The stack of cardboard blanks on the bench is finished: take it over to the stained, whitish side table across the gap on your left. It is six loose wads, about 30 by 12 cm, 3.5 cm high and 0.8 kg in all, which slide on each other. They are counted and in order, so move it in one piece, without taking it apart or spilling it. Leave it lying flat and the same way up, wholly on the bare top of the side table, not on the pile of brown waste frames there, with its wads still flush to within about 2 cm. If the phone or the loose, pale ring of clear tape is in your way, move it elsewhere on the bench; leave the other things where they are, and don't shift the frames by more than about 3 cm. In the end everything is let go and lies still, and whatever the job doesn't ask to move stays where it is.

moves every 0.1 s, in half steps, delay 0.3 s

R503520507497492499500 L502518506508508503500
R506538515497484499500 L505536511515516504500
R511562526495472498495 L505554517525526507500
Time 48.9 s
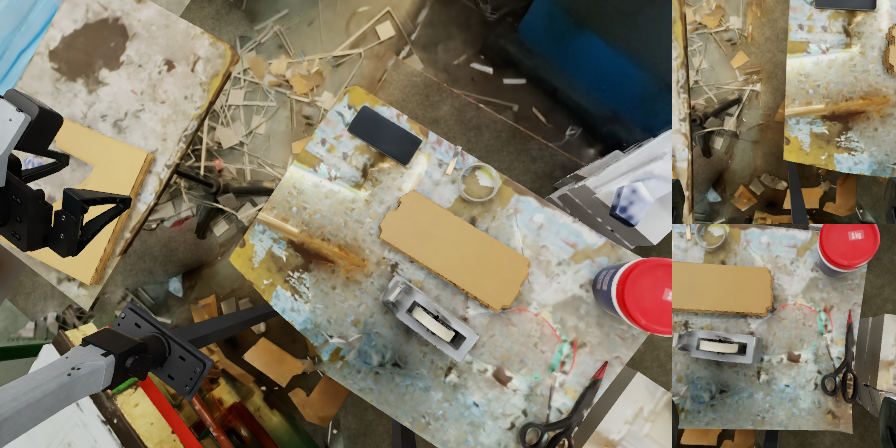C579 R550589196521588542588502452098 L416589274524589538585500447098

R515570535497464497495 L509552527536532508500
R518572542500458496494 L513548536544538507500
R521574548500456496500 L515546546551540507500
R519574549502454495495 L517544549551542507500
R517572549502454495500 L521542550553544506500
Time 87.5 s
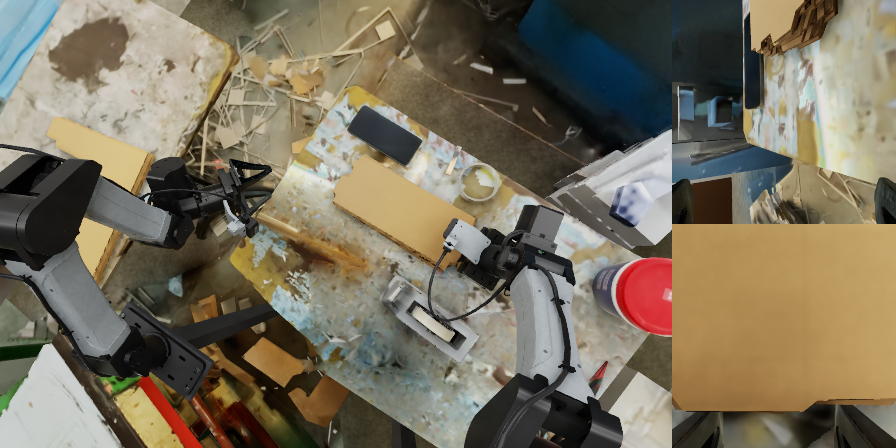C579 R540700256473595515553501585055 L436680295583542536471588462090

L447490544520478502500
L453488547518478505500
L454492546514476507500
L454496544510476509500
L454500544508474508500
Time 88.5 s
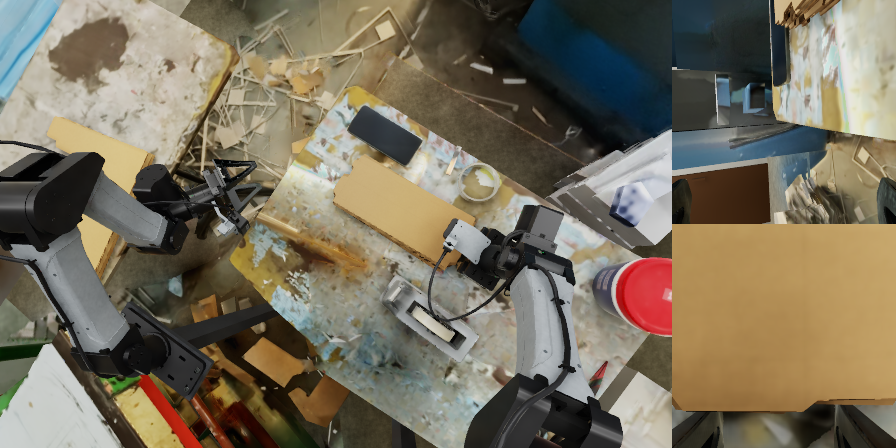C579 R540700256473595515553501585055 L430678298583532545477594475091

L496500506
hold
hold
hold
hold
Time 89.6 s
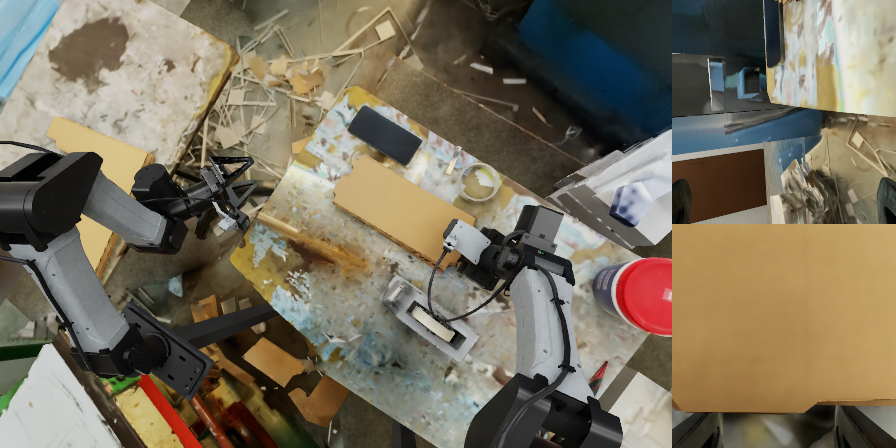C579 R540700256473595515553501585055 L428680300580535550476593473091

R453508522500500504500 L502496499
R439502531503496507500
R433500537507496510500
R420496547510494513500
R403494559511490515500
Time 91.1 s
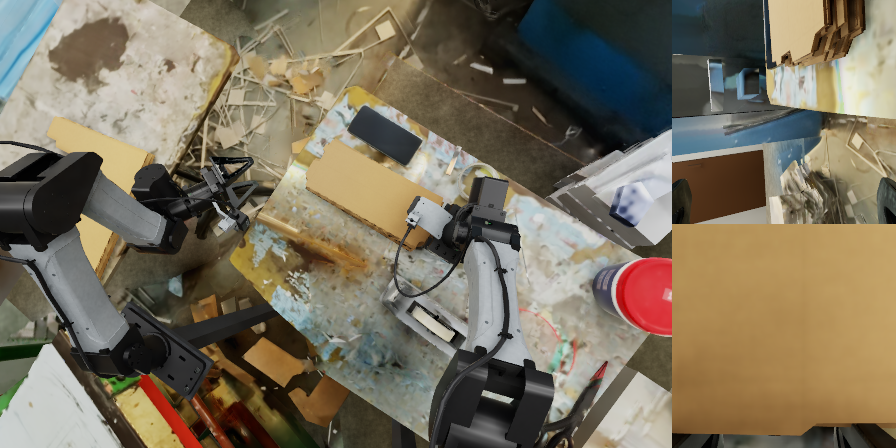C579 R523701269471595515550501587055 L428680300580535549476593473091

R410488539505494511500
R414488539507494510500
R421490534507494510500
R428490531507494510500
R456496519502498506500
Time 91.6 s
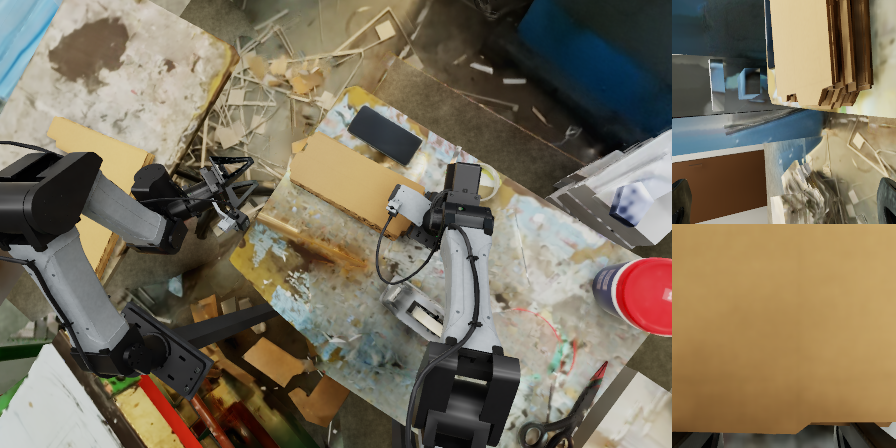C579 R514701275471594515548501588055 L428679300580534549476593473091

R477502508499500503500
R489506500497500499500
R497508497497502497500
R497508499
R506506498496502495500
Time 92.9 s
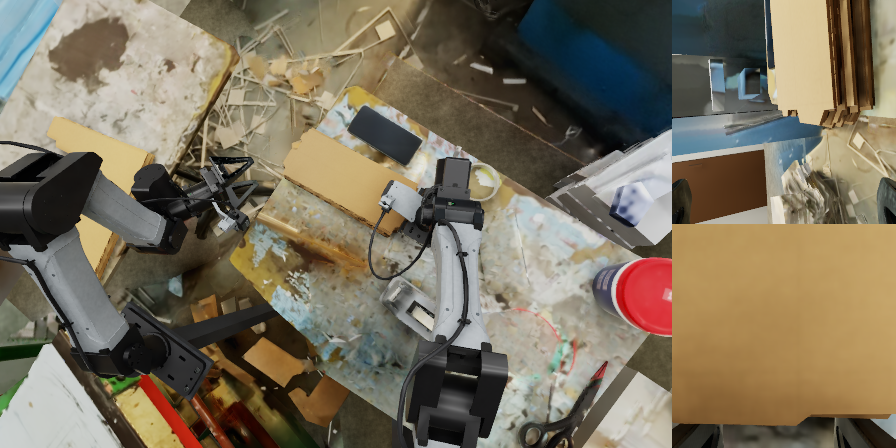C579 R512701276472595514549502587055 L428679300580534549476593473091

R514494498499500494500
R514494498499500494500
R514496498498500494500
R514496498498500494500
R514494498
R511494500
R505496502
R500494504
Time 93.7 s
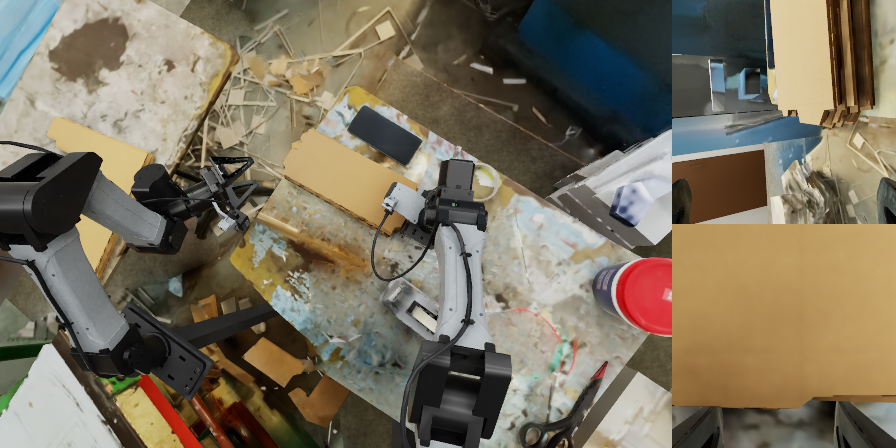C579 R513701275473595513549502587055 L428679300580534549476593473091

R496496506
R493498505
R494500502
R496502502
hold
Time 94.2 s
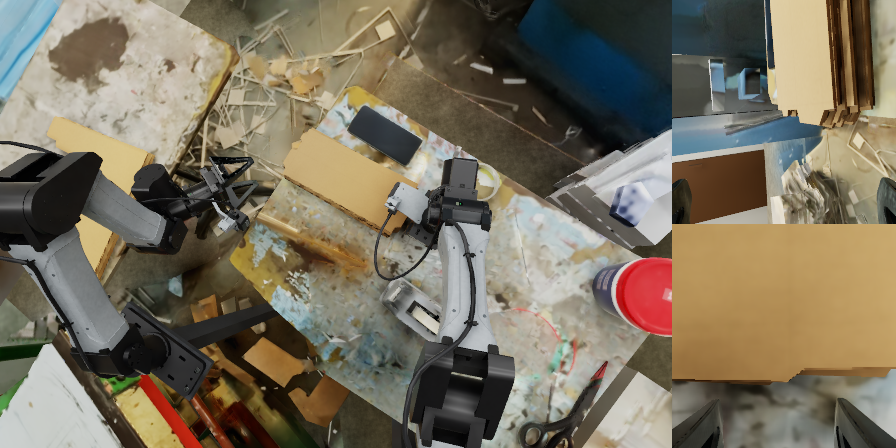C579 R515701274475596512550502587055 L428679300580534549476593473091

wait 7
R495510498 L499512503501504497500
R493518494498500501500 L500522504502508495500
R480518498 L499534507504510494500
R467518499497500503500 L496548502501510493500
R454516505 L495554493499512494500
R445508513501498506500 L498550494501514493500
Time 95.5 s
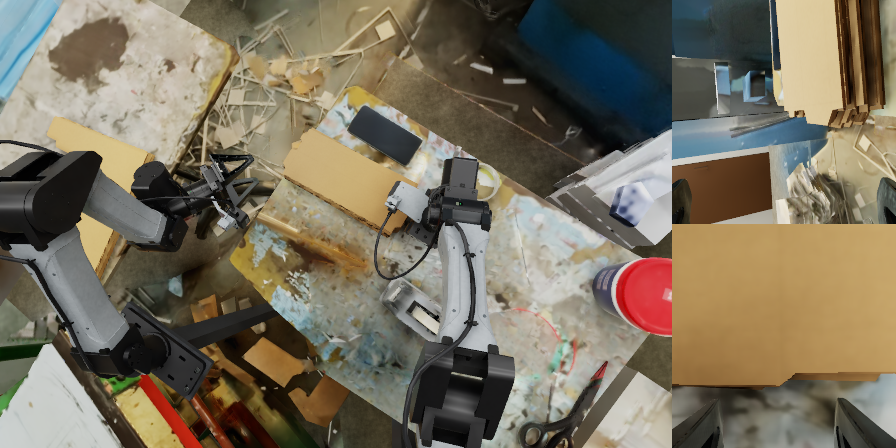C579 R515701275474596514550501587055 L429679302581532549477594476091

R436504519503498507500 L496548495503514492500
R434500519505500511500 L498548494503514492500
R417494525508500514500 L496552491501514493500
R397488533511502515500 L498550490501514493500
R387486536511504515500 L497540488500510496500
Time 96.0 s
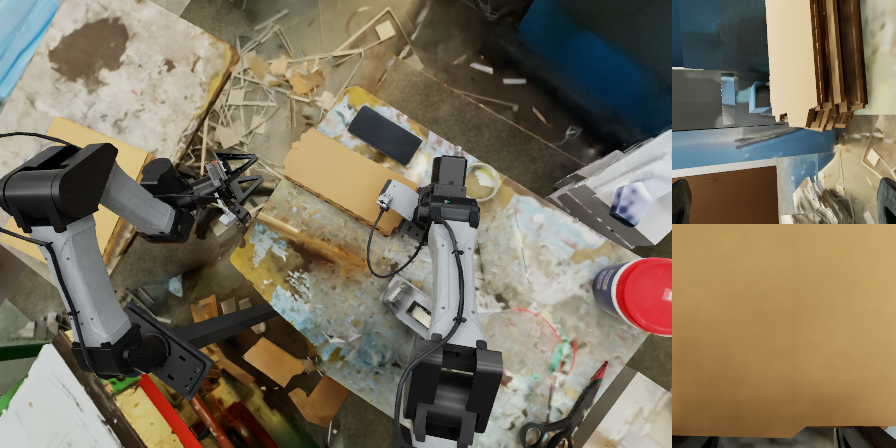C579 R511702277474596514549501587055 L428686304586527544481596479091

R383486537513506514500 L497532484499506498500
R391486536513508514500 L497524482
R399484534512510512500 L497524484
R404482535510512513500 L496524485
R403480537511514510500 L496526486
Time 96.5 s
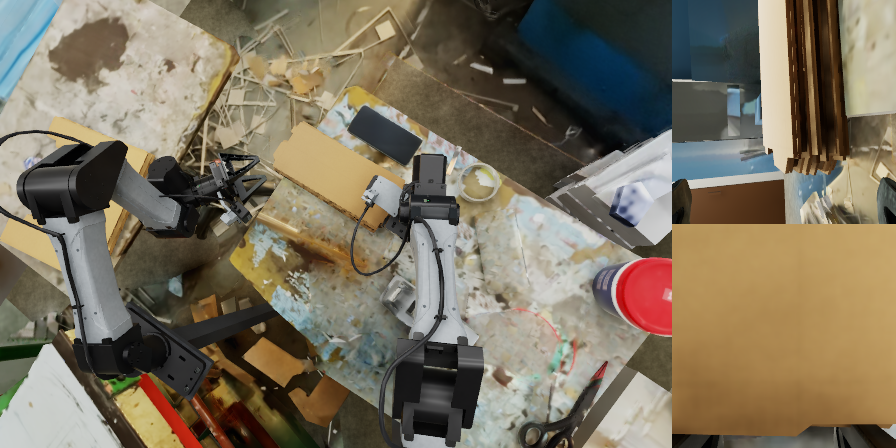C579 R503701279473595516552500585055 L428690305589522539484597482091

R404478541513514510500 L497522488
R406478545515514509500 L497514493
R412476549515512509500 L497504499
R417478551517512508500
R425480548517510508500
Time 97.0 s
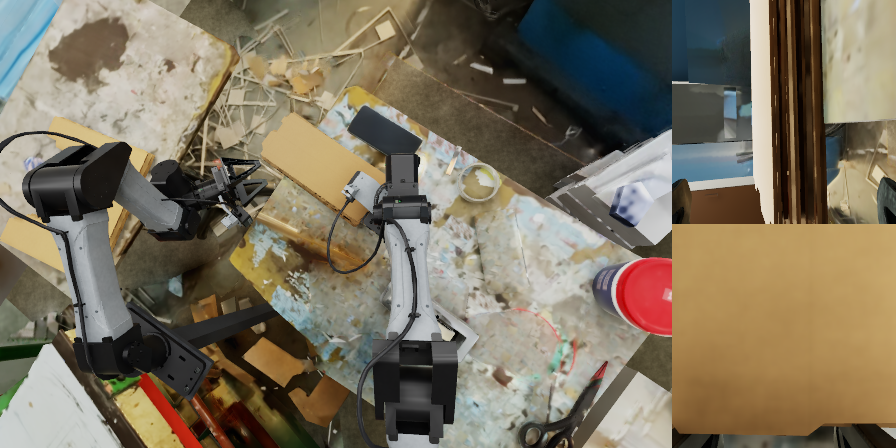C579 R493701281474595517559502581055 L428692303589523538483597481091

R432486540514510507500
R443490535511508506500
R450494530511508506500
R474506511503508501500
R495516493495508498500
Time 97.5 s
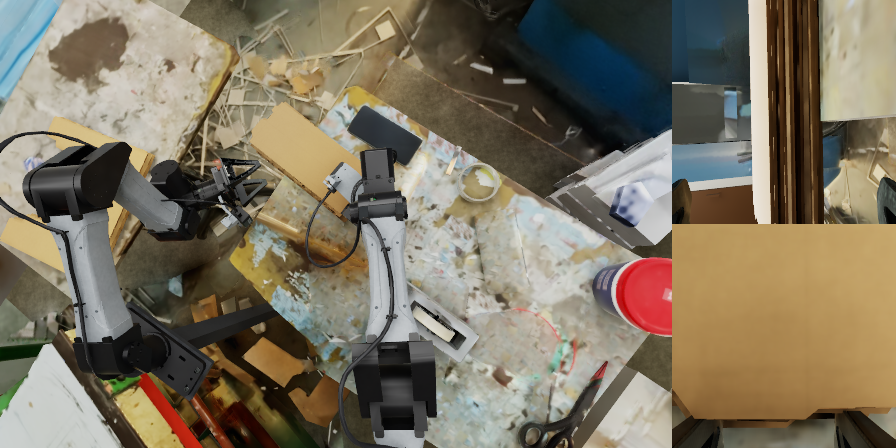C579 R484699285473594522564500577055 L428692303589523539483597482091

R511522484491508493500
R514524483491508493500
R522522480490508491500
R527522477490508491500
R530522474490506491500
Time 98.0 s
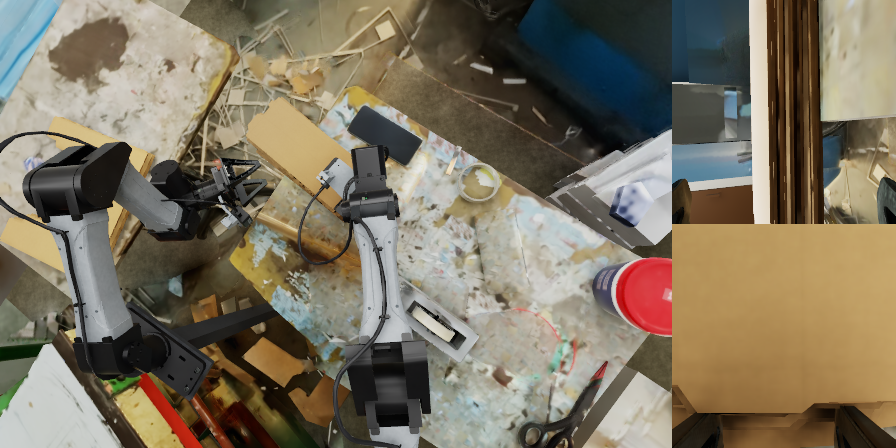C579 R481698287473593524565500576055 L428692303589523539483597482091

R529522472487506490500
R535520470487506490500
R539520468486506488500
R542520467486506488500
R540520467486506487500
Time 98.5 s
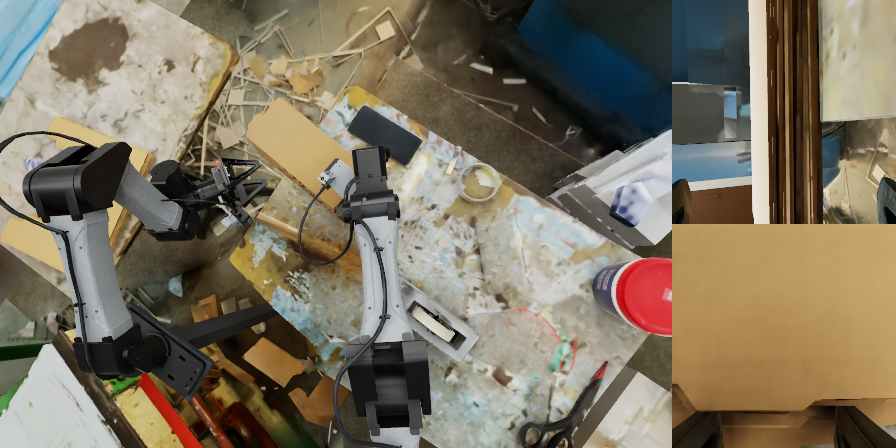C579 R481698287473593524566500575055 L428693303589523538483597481091

R540520467486506487500
R539520468486506487500
R536520467486506487500
R536520467486506487500
R536520467486506487500
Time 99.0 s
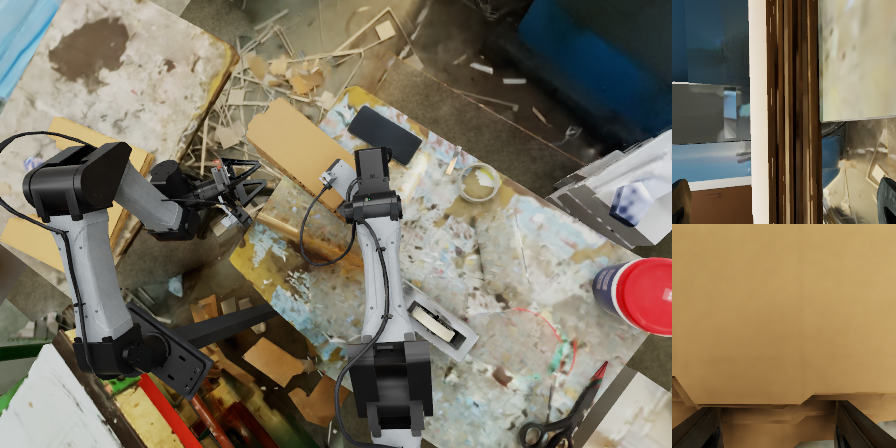C579 R482698287472593524566500575055 L428693303589523538483597481091

R533520471486506487500
R525516476489504490500
R507508491495500493500
R505508491497500493500
R498506496
R490504502
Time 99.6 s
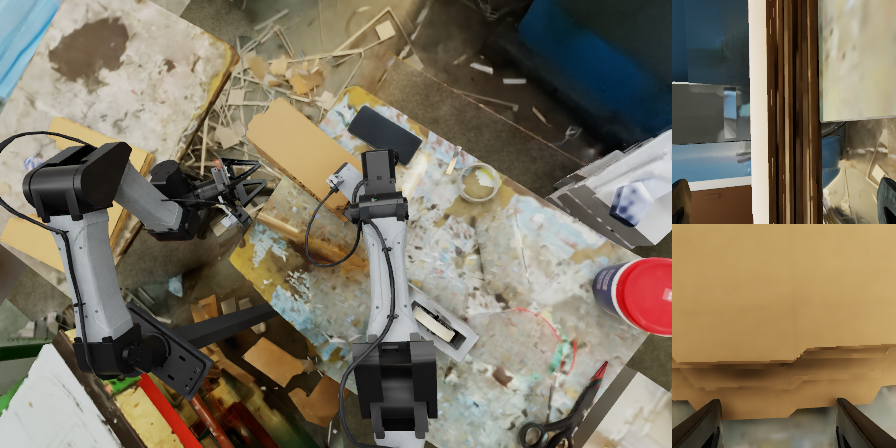C579 R486700283476595520568502574055 L428693303589523538483597481091

R490504502
R493502503
R495502504
R497502503
R497502503
R497502503
R497502503
R496502502
R496502502
R496502502
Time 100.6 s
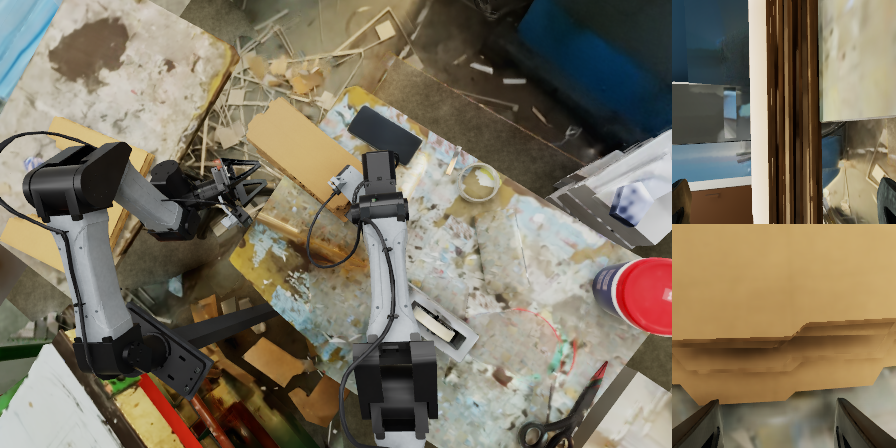C579 R487700282479596518568501573055 L428693303589523538483597481091

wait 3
L487498510488494497500
L472496521476486495500
L458494533464480492500
L448486546459474491500
L446476558459472491500
L446472562458472494500
L445478560456470495500
L444482557454470494500
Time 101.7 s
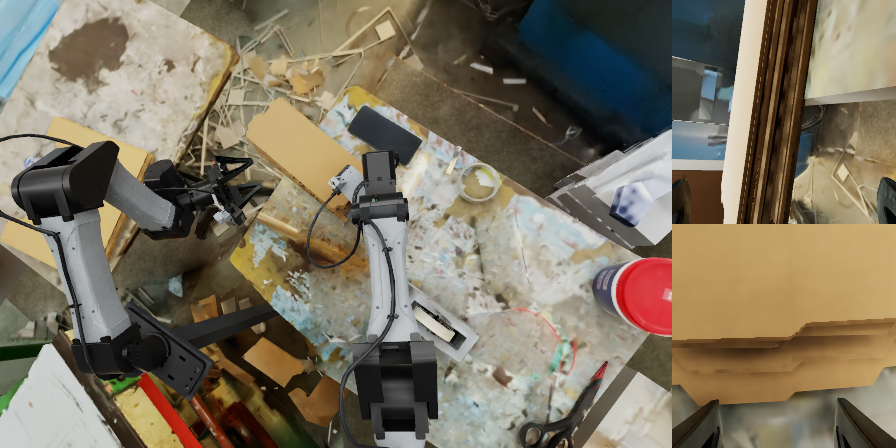C579 R487700282479596518568501573055 L422695305587527541490592461091

L448488555452470495500
L450490556451470493500
L454490561452470495500
L457490562452468495500
L460492565452468495500
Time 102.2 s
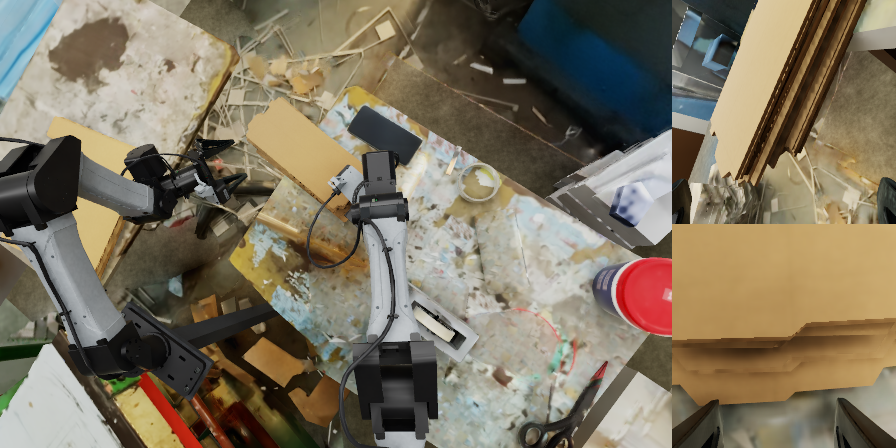C579 R487700282479596518568501573055 L413693314581535547503578437092

L464494568452468495500
L468496573452468495500
L471500575452468495500
L481510573450468495500
L491522569447468494500
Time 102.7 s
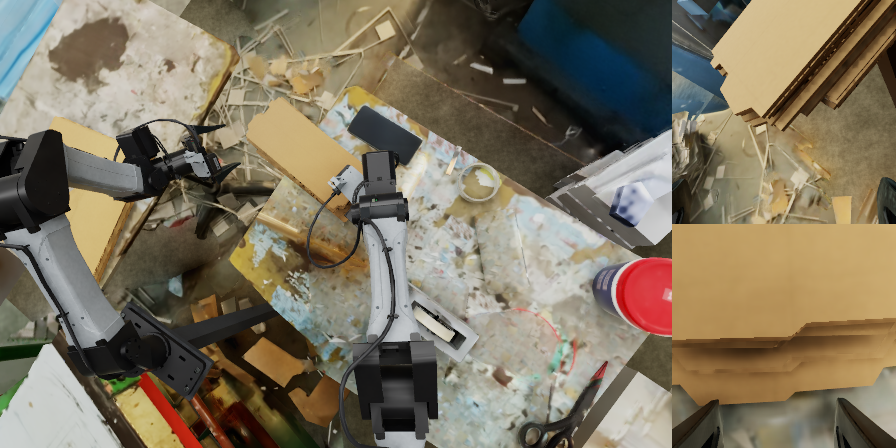C579 R487700282479596518568501573055 L406695324576545548519555419092

L499540564445468493500
L507552558440470491500
L511552556440470491500
L510546559440468493500
L525538548443468494500
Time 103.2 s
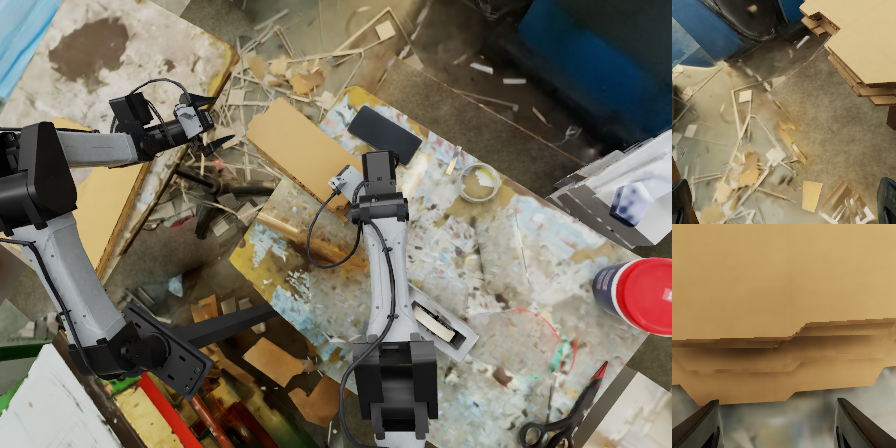C579 R487700282479596518568501573055 L402696341569554549537531413092

L540536537443470494500
L559532516447474494500
L569528503453476496500
L568520490460478498500
L561514491469480498500
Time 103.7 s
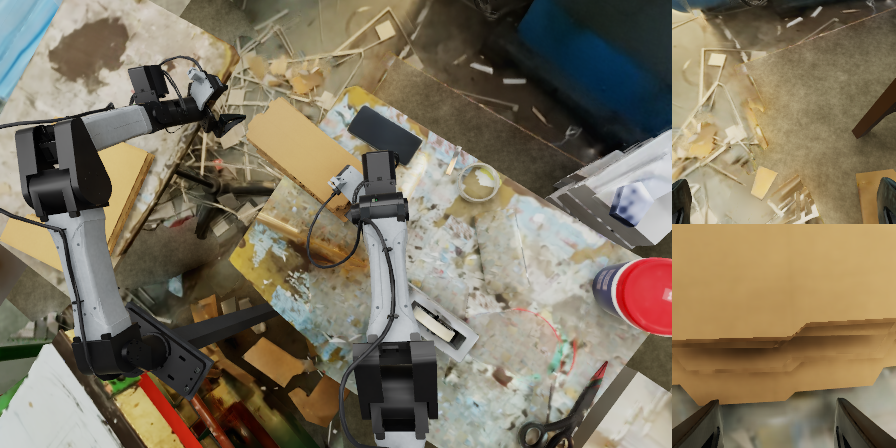C579 R487700282479596518568501573055 L407702353565564541553501415092

L546508491481484502500
L535504489491490504500
L535502481497494503500
L543490479
L548476486506502504500
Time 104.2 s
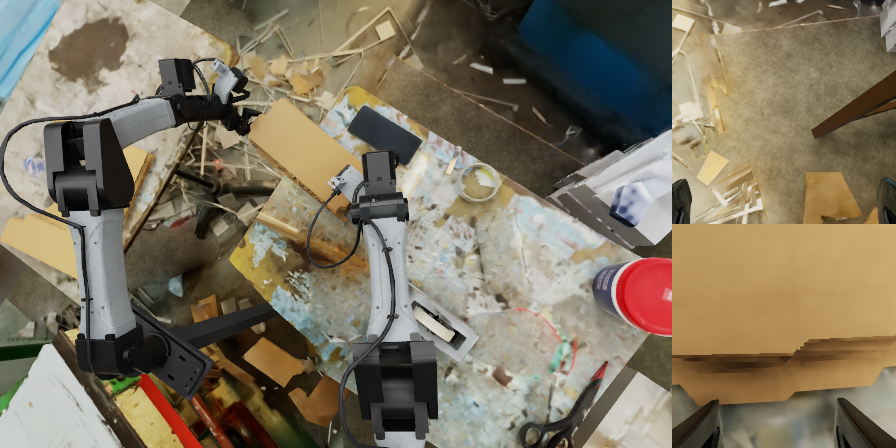C579 R487700282479596518568501573055 L419706350563570533561481423092

L553458497512504503500
L556452500514506503500
R498502501 L562454493513506501500
L574456484510510498500
R496502502 L587458474507512497500
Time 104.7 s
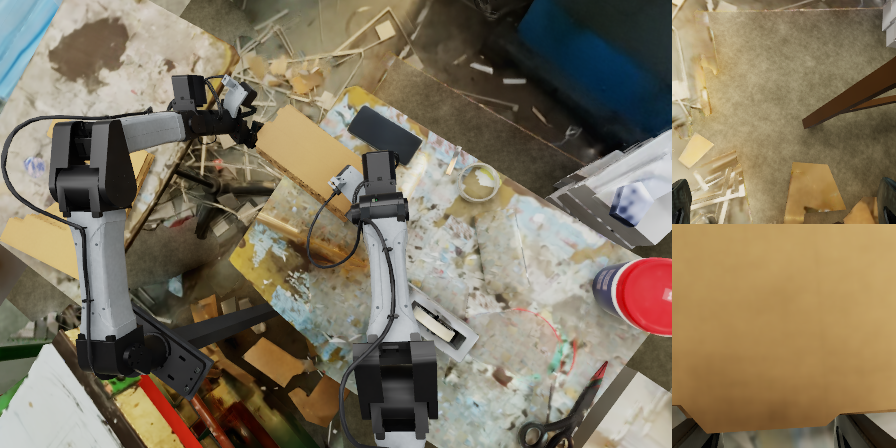C579 R487700282479596518568501573055 L421711343560573533566478428092

R496502502 L572458491504516494500
R496502502 L560460503501518491500
R493502503 L548462510498520490500
R493502503 L545464509500520489500
R493502503 L533472510502518490500
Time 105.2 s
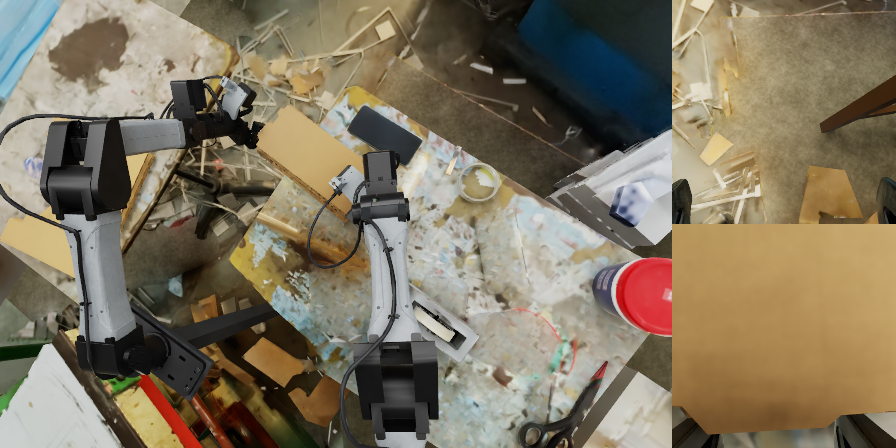C579 R488700282479596518568501573055 L420710343555574539570485430091

R493502503 L522480510502514490500
R493502503 L514484512503512492500
R493502503 L505490511502510495500
R495502504 L500496511501510497500
R495502504 L497496512504508498500
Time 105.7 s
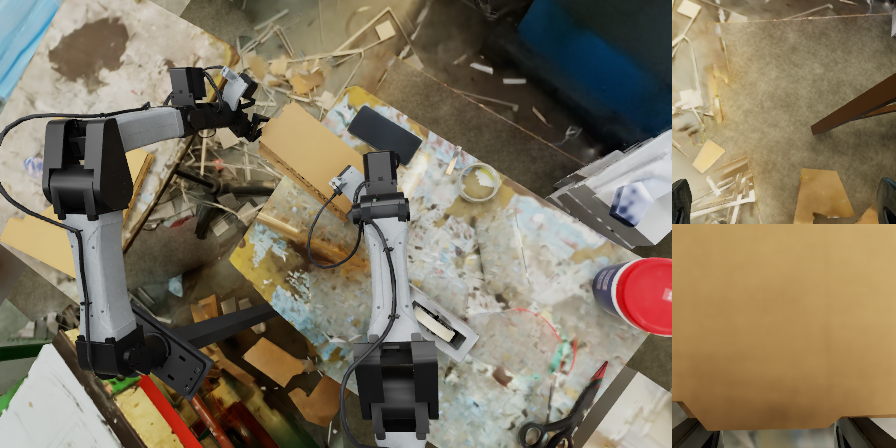C579 R488700282479596518568501573055 L423706346559572536566482427091

R495502504 L489494516504506500500
R495502504 L485494515505506502500
R495502504 L489494516507506501500
R497502503 L495494513507506501500
R497502503 L499496507507506501500
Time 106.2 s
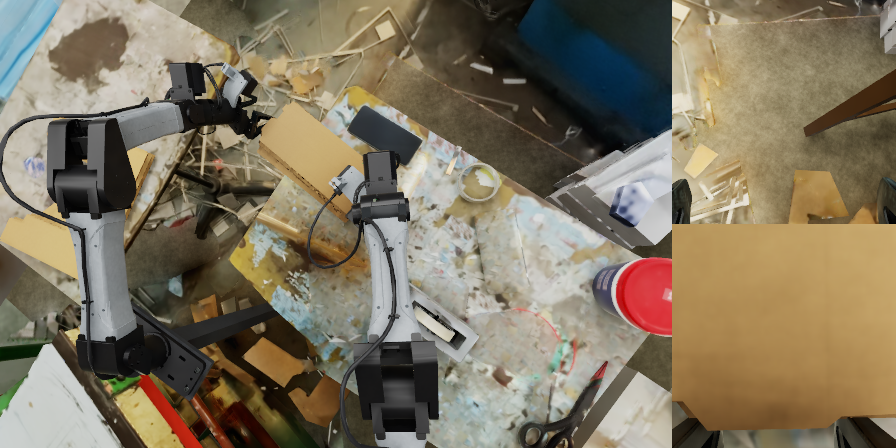C579 R488700282479596518568501573055 L423705347561572533564479426091

R497502503 L499496509507506501500
R497502503 L500496511507504501500
R497502503 L500496511507504501500
R497500503 L499496509507504501500
R497502503 L499496507504504500500
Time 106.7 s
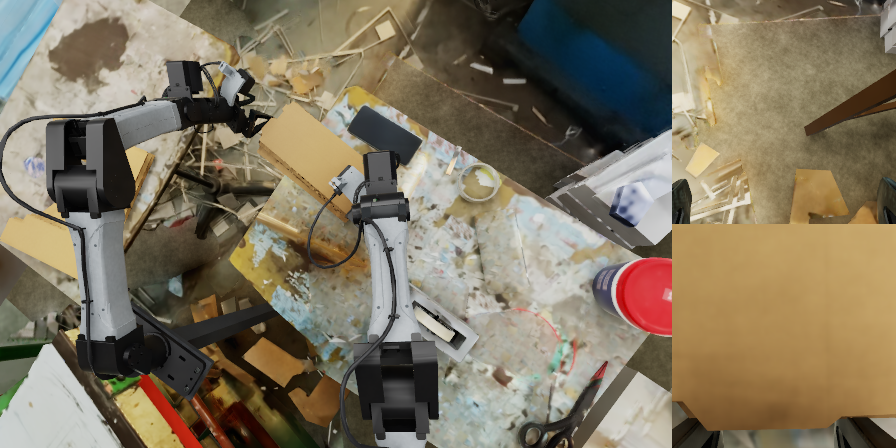C579 R488700282479596518568501573055 L422705348562572533564479426091

R497502503 L500496504
R497500503 L500496504
R497502503 L497500499
R497502503
R497502503
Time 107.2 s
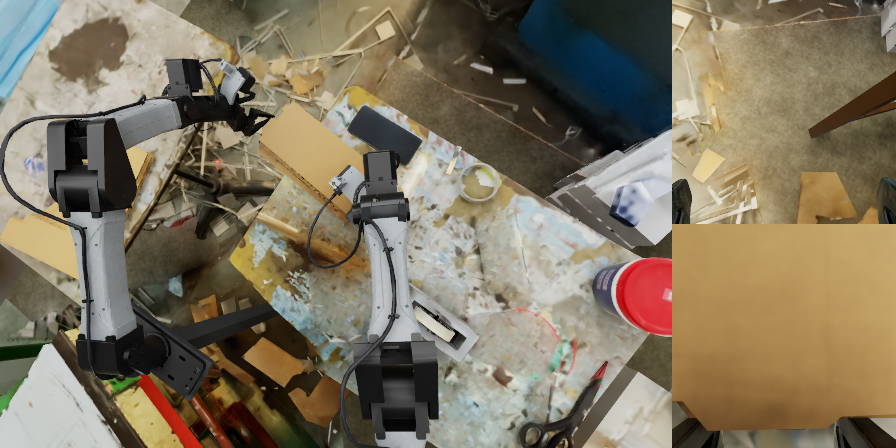C579 R488700282479596518568501573055 L422705349562571533562482424091

R497500503
R497500503
R497502503
R508498494 L499476503497498508500
R521496482 L499452507495496513500
R533488471 L497424512492494521500
R544478460497502499500 L495392524494492527500
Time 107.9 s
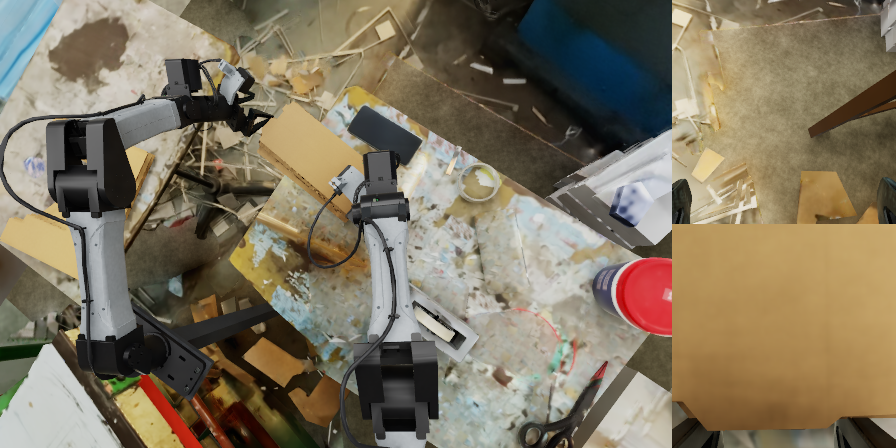C579 R488700282479596518568501573055 L422705349562571533562481424091

R542452451492504497500 L515374524497492529500
R535418455491506495500 L539374516498492531500
R532394458491506493500 L565408494497492528500
R529370466492508492500 L577444476494490527500
R526346480499510492500 L575468466491488524500
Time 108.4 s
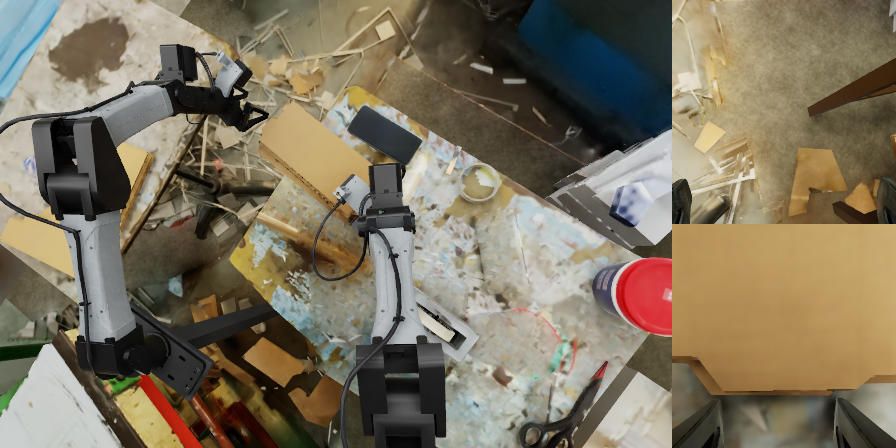C579 R490702276479596518568501573054 L421698348553580528566482427091

R523360497505510496500 L544478475493488518500
R523362492505512496500 L540472481497486519500
R522368480500512496500 L547464482499486518500
R522366465495514493500 L558460477498484520500
R521352463495514493500 L574456475499486522500
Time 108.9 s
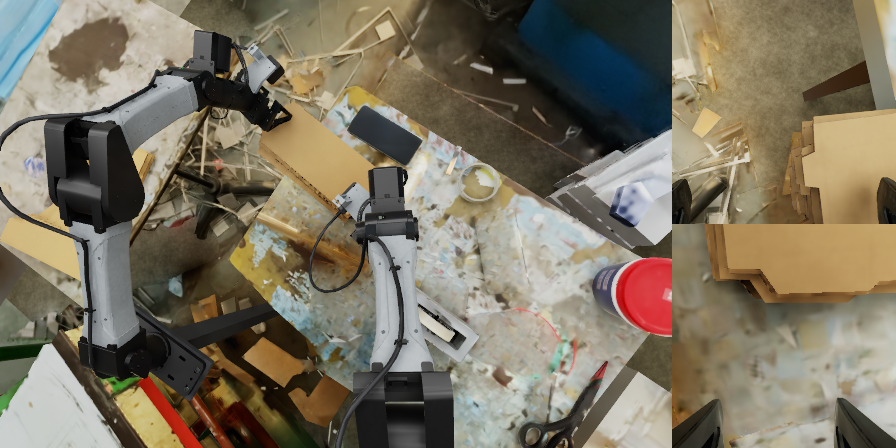C579 R492690270484598513569502572054 L437693343543587523567486427091

R519346463498514494500 L584452473501488522500
R517352462498512494500 L581450476501488522500
R513362460496512495500 L574452479501486522500
R512392467497510497500 L573458477500484520500
R510414474497508499500 L572470471496484521500
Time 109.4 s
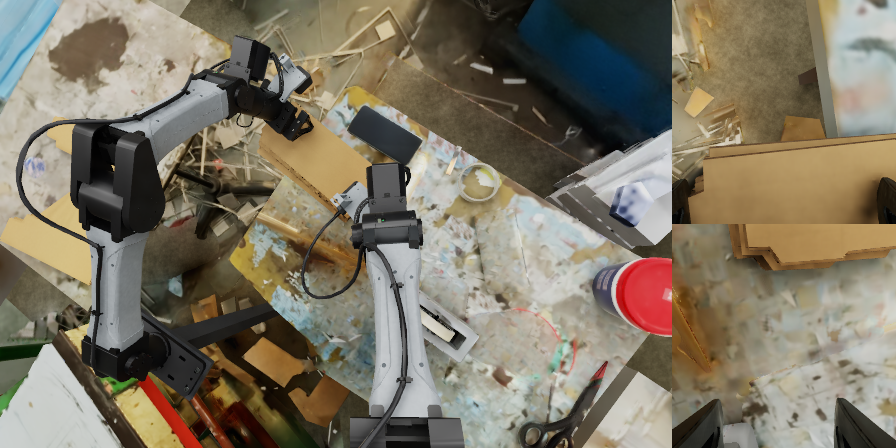C579 R494676266488599510572501569054 L449694336533593519570490430091

R509426485502506499500 L569490462492484523500
R508426494504506500500 L560510457490484526500
R508426499507506501500 L539540455489484524500
R509426501509506501500 L525556461491486524500
R506428504509504501500 L507566471493486518500
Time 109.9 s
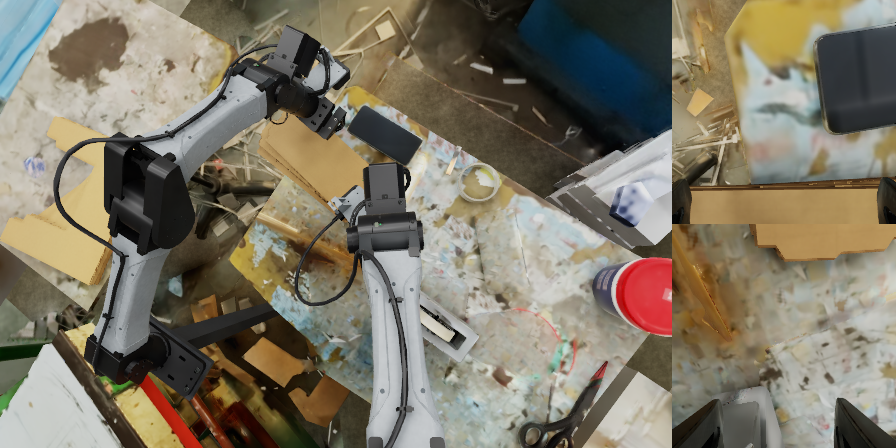C579 R495670261491599506574503567054 L468686332525595521572496431092

R508438508511504500500 L502566484497488514500
R507458506507502501500 L485546485500490511500
R506482504 L479522483503492507500
L473508477503494507500
R500508500 L468496466501494508500
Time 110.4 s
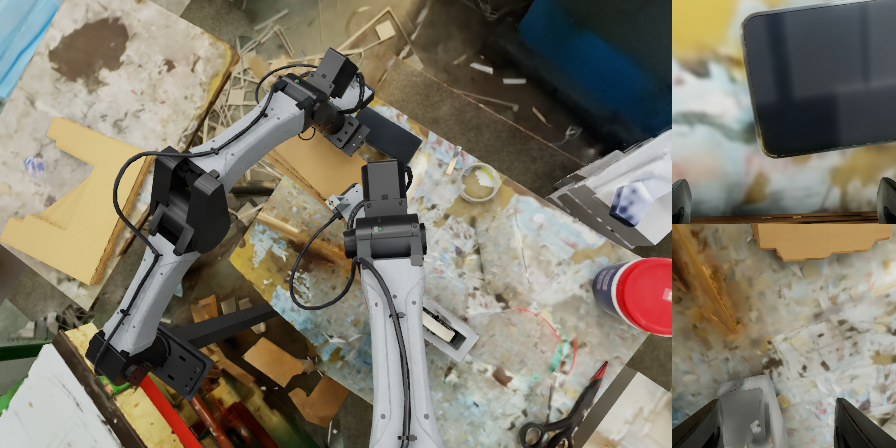C579 R495661261491599508575501566054 L475696325517597515574497433092

R500508500 L469488468501494506500
R501508502 L468488466501494506500
R501508502 L465490465499494509500
R500508500 L461492460498494510500
R498508501 L476488480494494511500
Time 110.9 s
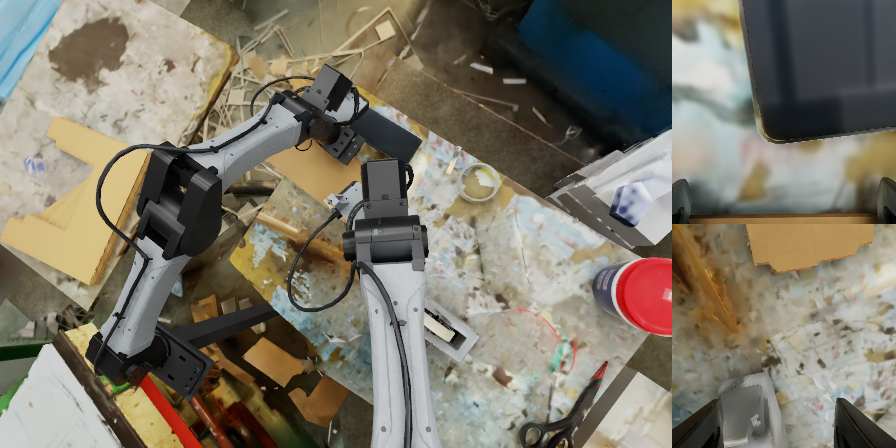C579 R495659261491599509575501566054 L472700322518597518575498434092

R498508501 L492486497494494511500
R498508501 L503484512492494512500
R497508499 L502496510496494511500
R497508499 L494496501496494511500
R497508499 L486494488494494511500
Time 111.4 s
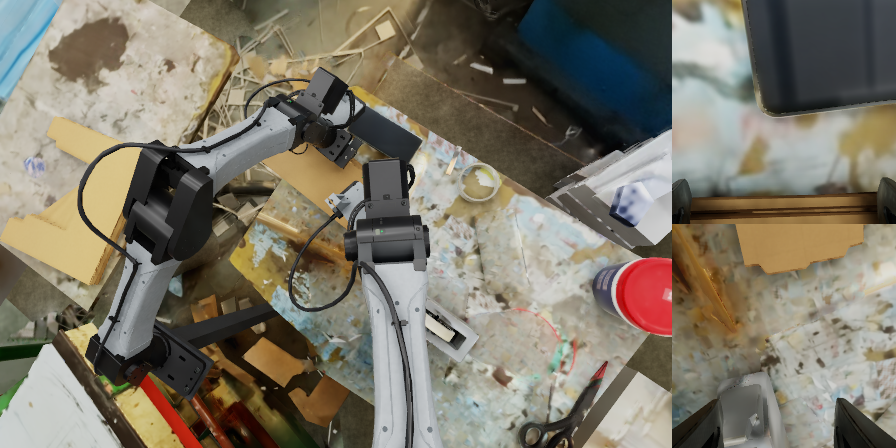C579 R496659261491599509575501566054 L472697322518597519575499434092

R497508497 L491486495498494510500
R499508498 L497482503501494508500
R499508498 L497484503501494508500
R499506498 L497484503501494508500
L496488502499494509500
